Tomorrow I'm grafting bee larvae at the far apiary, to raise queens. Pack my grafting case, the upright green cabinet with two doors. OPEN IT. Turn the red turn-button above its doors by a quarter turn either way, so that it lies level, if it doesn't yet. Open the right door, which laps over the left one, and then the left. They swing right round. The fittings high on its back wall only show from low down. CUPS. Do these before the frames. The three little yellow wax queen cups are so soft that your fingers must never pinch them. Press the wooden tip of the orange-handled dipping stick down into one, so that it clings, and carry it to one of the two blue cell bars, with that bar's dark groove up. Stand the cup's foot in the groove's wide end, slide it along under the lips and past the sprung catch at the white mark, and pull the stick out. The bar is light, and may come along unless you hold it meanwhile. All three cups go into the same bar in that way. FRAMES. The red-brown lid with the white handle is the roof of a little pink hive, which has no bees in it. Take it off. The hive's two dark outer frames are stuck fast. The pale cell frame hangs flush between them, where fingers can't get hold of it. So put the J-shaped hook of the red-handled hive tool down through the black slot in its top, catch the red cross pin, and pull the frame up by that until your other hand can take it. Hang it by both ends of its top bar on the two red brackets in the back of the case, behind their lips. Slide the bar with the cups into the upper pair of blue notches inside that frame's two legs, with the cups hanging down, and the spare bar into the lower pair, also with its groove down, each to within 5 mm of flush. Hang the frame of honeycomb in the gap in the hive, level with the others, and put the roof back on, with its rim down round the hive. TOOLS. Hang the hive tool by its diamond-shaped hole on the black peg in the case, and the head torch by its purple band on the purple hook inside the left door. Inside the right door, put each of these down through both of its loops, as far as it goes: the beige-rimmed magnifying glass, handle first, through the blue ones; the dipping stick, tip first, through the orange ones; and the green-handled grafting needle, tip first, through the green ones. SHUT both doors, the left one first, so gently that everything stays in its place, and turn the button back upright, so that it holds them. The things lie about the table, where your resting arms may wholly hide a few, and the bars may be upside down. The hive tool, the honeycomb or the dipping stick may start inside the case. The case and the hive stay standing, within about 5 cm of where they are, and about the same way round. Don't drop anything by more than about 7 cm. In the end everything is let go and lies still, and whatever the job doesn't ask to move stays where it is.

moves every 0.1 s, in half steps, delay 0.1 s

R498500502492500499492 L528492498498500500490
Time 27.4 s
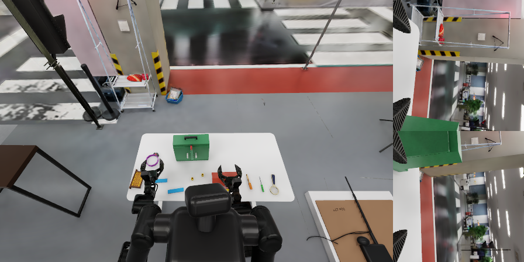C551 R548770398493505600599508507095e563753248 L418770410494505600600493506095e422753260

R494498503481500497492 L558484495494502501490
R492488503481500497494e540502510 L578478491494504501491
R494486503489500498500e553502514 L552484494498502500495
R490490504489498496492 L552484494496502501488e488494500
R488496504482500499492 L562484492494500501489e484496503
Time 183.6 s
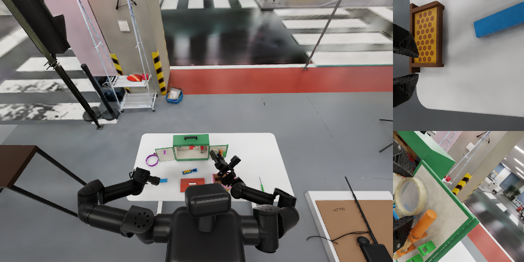C551 R527772420474528592571571499061e608736310 L385802369458591507486501401027e377696307

R500500500500500500514 L484544501
L486538500
R500500500500500500508 L494522499
R504504499 L500508498
R508502489 L504502501
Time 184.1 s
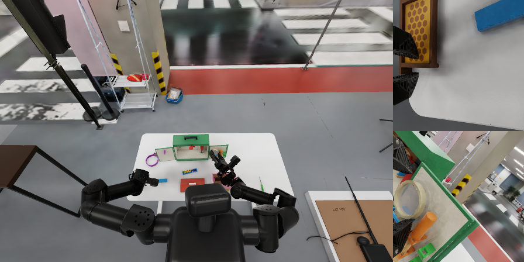C551 R526771420473527593571571499071e609736310 L382809369458590506486501401023e379698310

R510498476
R512492464
R506486461
R504488465
R503490471
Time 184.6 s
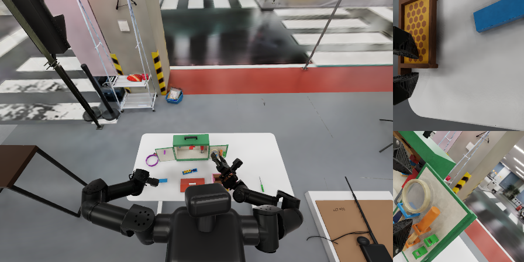C551 R529770414474528593571570498070e612734307 L382810369458591507486501401023e379698310

R502492477
R501492482
R501494482
R501494484
R501494484
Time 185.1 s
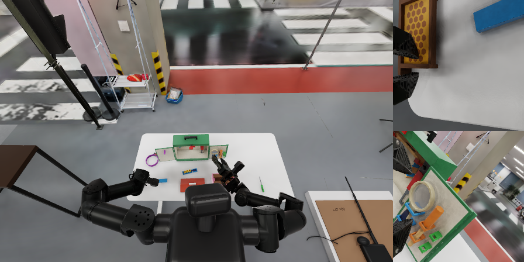C551 R530769409474528592571571498070e615733304 L382810370458591507486501401023e379698310

R502492486
R500494490
R497496496 L500502500500500500477
R498498498 L500502500500500500477
R498496498 L499502494498500500485
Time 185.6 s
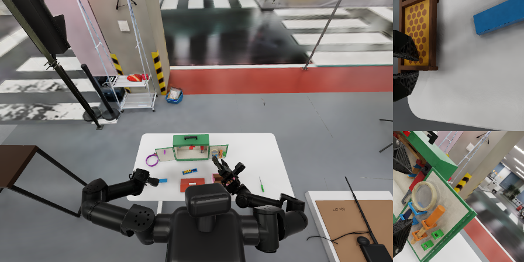C551 R531768407474528592571571498070e616732303 L382809370458591507486501401012e379698310

R498496498 L499498494498500500493
R498496498 L499498494498500500493
L499498494498500500493
L499498496
hold
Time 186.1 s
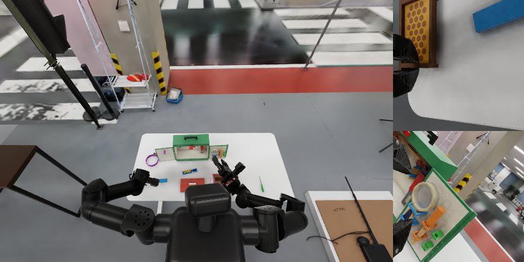C551 R531768407474528592571571499070e616732303 L383809369458591506486500401008e379698310

hold
hold
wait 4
R500496498500490498500 L504470501502502500493
R499490494499480494500 L511442502504504501493
R504486497499484494500 L511440506
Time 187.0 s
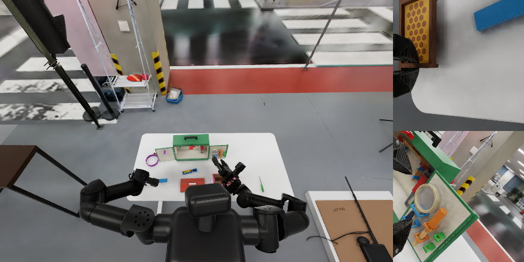C551 R530768406469529591571570502070e618729302 L383805369458590507485500401008e378697308

R500482498499480494500 L521460507509516505493
R497482494499474492500 L532472509516530510493
R506476499498472490500 L546482499514534510493
R501476496499472492500 L548484496513532508493
R506474499501474492500 L553482500513532508493
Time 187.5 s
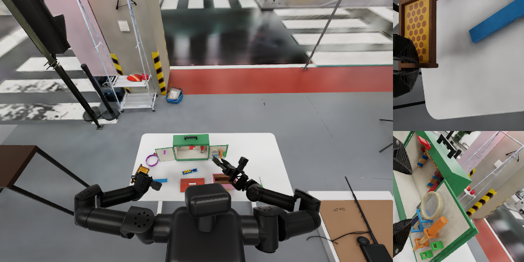C551 R530765403452533581574565517070e626717302 L390795372455585527464510407008e376696302

R503478495498472490500 L557482499515532508493
R504478499500472490495 L561484498515532508493
R506476501501474492495 L560486496514532510493
R506480499499474492495 L565486500513532508493
R506478501498472490500 L569486501513530508493
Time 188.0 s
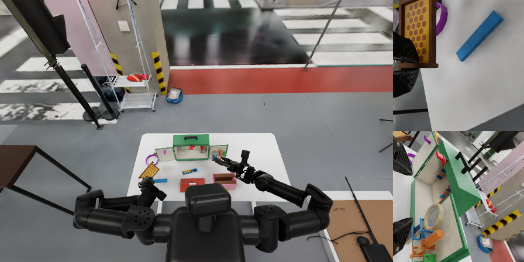C551 R529761400435539565571561535066e630707301 L405789374460575552437519424008e376698300

R506478501500472490500 L571484503515530508493
R507476503501474492500 L573486502515530508493
R507486505501486496500 L542496497507516505493
R503482506501486496500 L542496499507516503493e505516505
R497486494497476492500 L558484509513524506493e508520509
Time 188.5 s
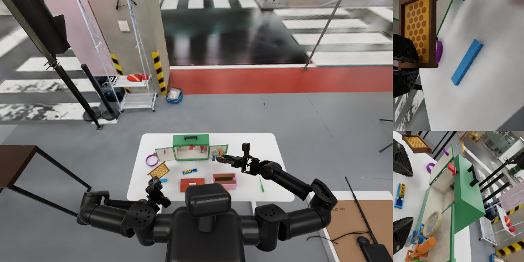C551 R530757399425544549566557549064e631702304 L420784375469565569421523443008e377701304

R501482506501484494500 L543492503509516505493
R503482508501486496500 L543492503509514505493
R499486494499478494500 L558484509513520506493
R501484504501484496500 L547492505509516505493
R501482504501484496495 L547492503509516505493
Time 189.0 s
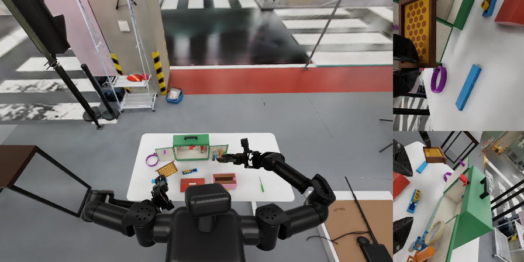C551 R530755397420549534559554560064e629700309 L433779377478555580412524460008e380705308

R499486494497478492495 L562486506513520506493
R500484502499484494500 L549492504511516504493
R501482504501484496500e486504525 L549492504511514504493
R499486496499478494500e481504531 L560486507513516508493
R496484501499484496500 L554488507509514505493e513524508
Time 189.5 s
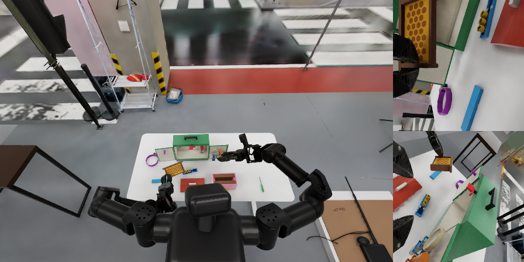C551 R531752395418554519551552569060e626700316 L446776379488545588406523475008e383710313

R498484502499484496500 L554488507509514505493e513524504
R500484498499478494500 L560484507513516506493
R498486500499484494500 L554488506511514504493
R500486500499484494500 L554490506511512504493
R501488494499478494500 L564484508513514506493
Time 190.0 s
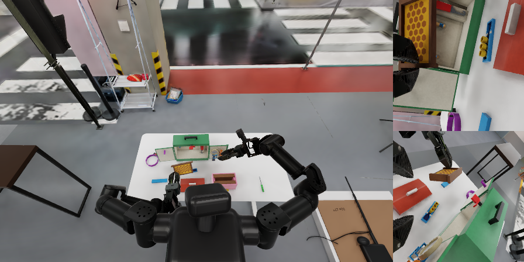C551 R531749394419558505541551576060e622698323 L460772380497536593402519490008e388715317

R498488498499482496500 L558488507511512504493e520524509
R498490498499482494495 L556486507511512504493e517526505
R499488496499478492495 L564486508511514506493
R498486498499484494500 L558486507511512504493
R500490498499484494500 L558484509511512504493
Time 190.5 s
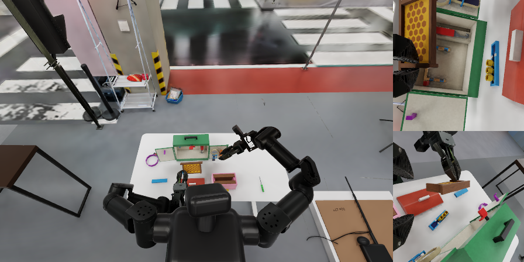C551 R531746392422562490529550582056e617694330 L475768382507526596401514503008e393721321

R501490494499478494500 L566482510513512506493
R497488496499482496500 L558482509513510506493e523526506
R498494502500494498500 L560484509511512506493e522526500
L558486507509510505493
L558484507511510504493
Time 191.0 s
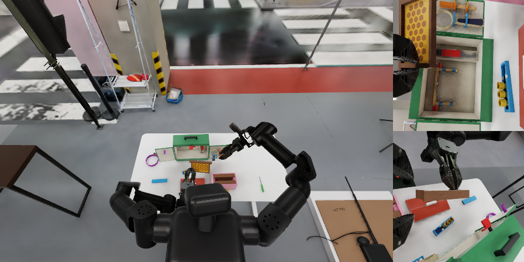C551 R531744391426564480521550584055e614692334 L489764384515517597401507514008e400725325

L533492505507506503493
L527492506505504503493
L529490505507506503493e512514498
L531490505506506501493e511516494
L523498504502502502493
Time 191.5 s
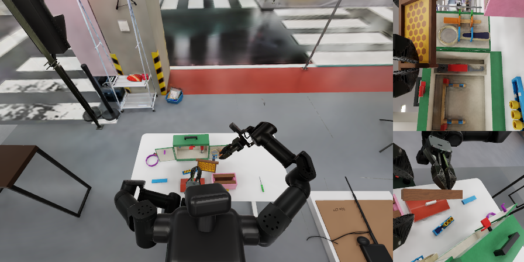C551 R531744392426564480521550584055e614691334 L498761385520511597402503520008e404728328

L521496503502502502493
L519496503502504502493
L515496504
L517496503504502501493e505510495
L517496503e507512495
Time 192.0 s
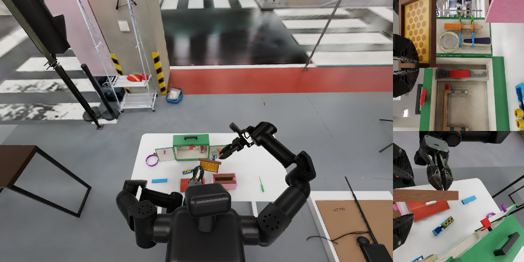C551 R531744392426564480521550584055e614691334 L502760386523509597403501523008e406729328

L512500500500502500493
L506500501
hold
hold
hold
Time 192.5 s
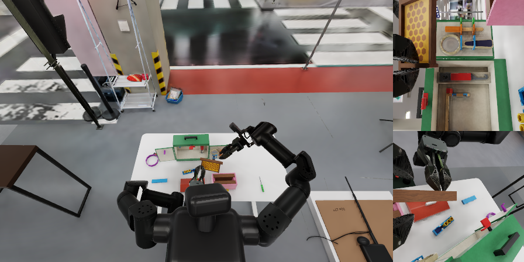C551 R531744392426564480521550584055e613692334 L504760386523509597403500523008e407730328

R481514495500498498484
R464524492502498498484
R459526486500496500488
R470520489500498500495
R479514493
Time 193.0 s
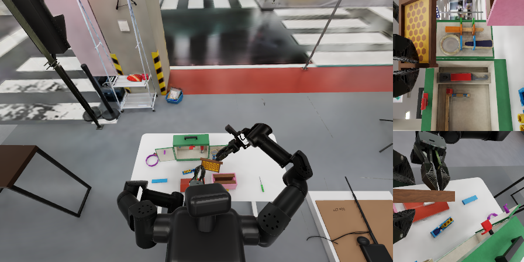C551 R525748390427565480521549585041e612693336 L504760386524509597403500524008e407730328

R483512495
R485510496
R485510494
R487508496
R487508494
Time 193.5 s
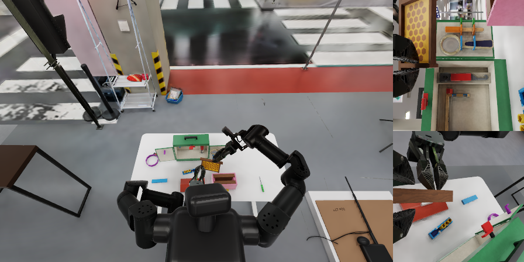C551 R521751389427566480521549585040e610695337 L504760386524509597403500524008e407730328

R487508496
R489508496
R493504497500500502461
R498500498500500502461
R500498500500500500470
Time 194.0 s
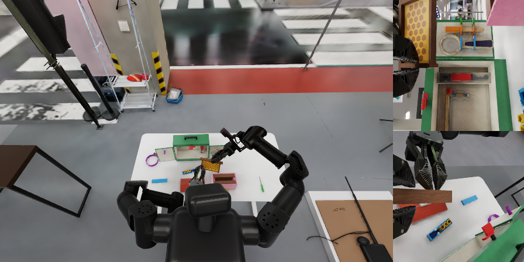C551 R519753389427565480520549585027e610696337 L504760386524509597403500524008e407730328

R500498500500500500477
R500498500500500500477
R500498500500500500477
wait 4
L500502498500500500514
L500502498500500500514
L500502500500500500512
L500502498500500500505
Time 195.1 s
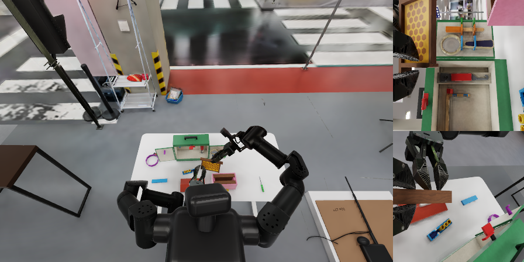C551 R519753389427565480521549584024e610696337 L504759386524508597403500524017e407730328

hold
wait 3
L500500500500500500505
L500500500500500500505
hold
hold
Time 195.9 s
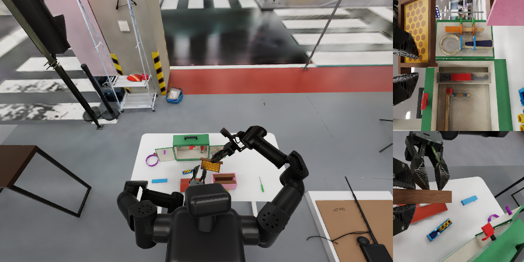C551 R519753389427565480521549584024e610696337 L504760386524508597403500524024e407731328

hold
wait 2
L494496475
L488494451
L478502437496504503500
L465508437497508505500
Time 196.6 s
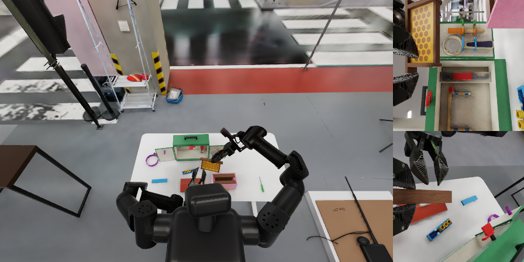C551 R519753389427565480521549585024e610696337 L502759380524508597403500524025e405730325

L466508451497506505500e454492453
R506504497504498499490 L456518477491512508500e435466448
R511506494508496499490 L441524497489520510500
R517508491506496499490 L430522507492518511500
R520510487508496499490 L429522510492516513507
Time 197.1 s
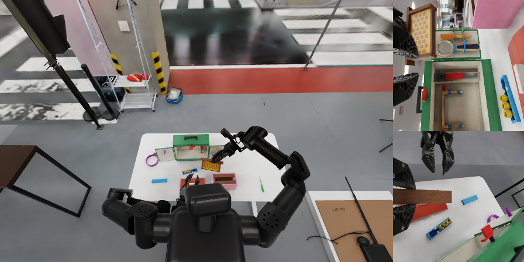C551 R520753388428566481519546587024e611696336 L492763372536515592407496537025e390722314

R524514486512494498490 L429522510492520513507
R524514486512494498490 L427522512492518513506
R522514484510494498490 L425524514492516513505
R524514484512494498490 L425524514492518513500
R524512484512496498490 L425522514492518513500
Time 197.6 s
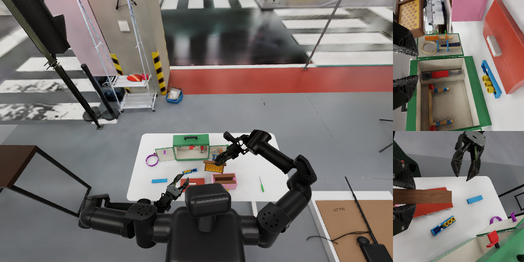C551 R525755385429569484514536592024e617696330 L477770372551528581417491555033e377704300

R522512484510496498490 L426522516494518513500
R524514486512494498490 L424522516494518513500
R524514486512494498490 L426522516494516513500
R524514484510494498490 L426520516494518513507
R521514482510494498490 L426522516492520513507
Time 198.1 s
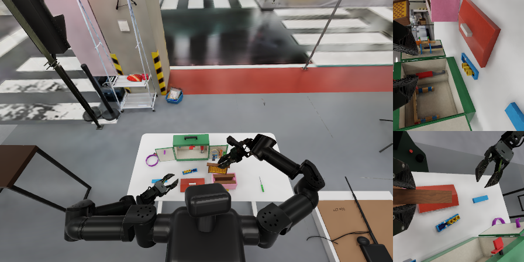C551 R530757382431571488510525596024e622696323 L461776374562539568430488571034e373694288

R522514484510496498490 L426522518492518513505
R524512486512496498490 L430520517494518513505
R524512486512494498490 L428522516492520513500
R524514484512494498490 L428522516492518513500
R522516484510494498490 L430520517494518513500
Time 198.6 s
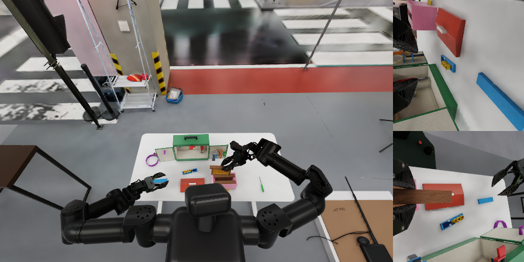C551 R536759379432573493504514599024e627695316 L444783375569552551447488584042e373691286

R522516486510496498490 L432522515492520511500
R518516487508496499490 L434520517494518511500
R518516487508496499490 L434522517494520513506
R518518489508496499490 L433524513492522513506
R518518489508498499490 L436520516494520511505
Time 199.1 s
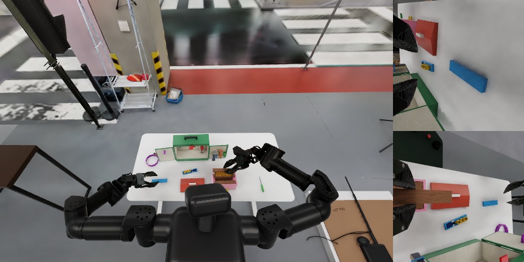C551 R540762376433574496499505600024e630695310 L427790376571563532465491593046e374693292

R513522492 L436522516494520511505
R509524492502500500490 L434524515492520513500
R508524497 L440522516492518511500
R508516499502500500490 L464512514497510507500
R506514499 L471510511499508506500e509524519
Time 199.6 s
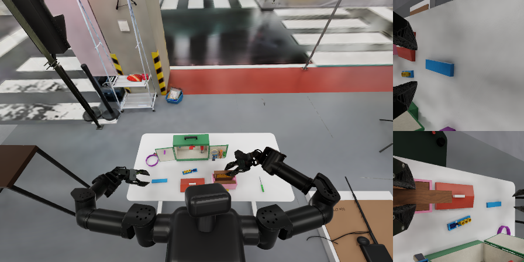C551 R542766375433574498498501600024e631695307 L412796378568571515483496598051e376699302

R506516499 L468510503495510505500e511526518
R506516499 L471510507495508505500
R504514499 L477512508497508505500
R502510500 L483508507498506502500
R502510500 L485506505498504502500
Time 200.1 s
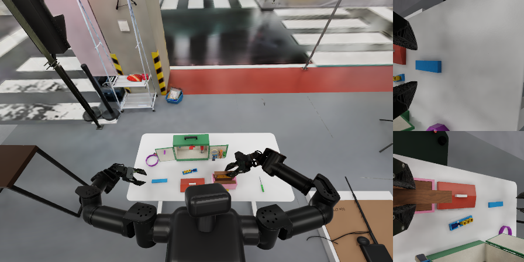C551 R543769375433574498498500600024e631696307 L405798379566575507491498600051e379703308

R502510500 L486504502498504502500
R502510500 L486504504498504502500
R502510500 L488506504498504502500
R502508500 L490504504498504502500
R502506500 L494502503
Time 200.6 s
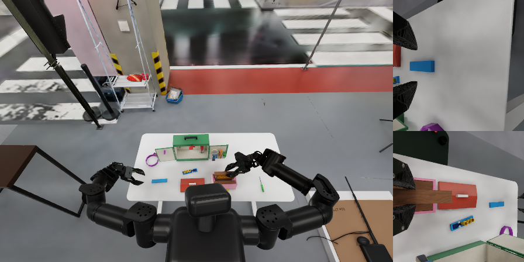C551 R543770375433574498498500600024e631696307 L402800379565576503495500600051e381706311

R500504500
R500504500
hold
hold
hold
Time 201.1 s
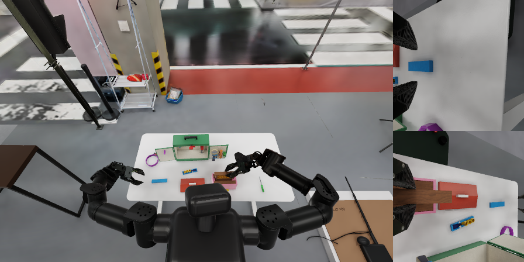C551 R543771375433574498498500600024e631697307 L401800380564577503496500600051e382707312

hold
R500506498
R499512496
R499512494
R500512498
R500512500
R500512500
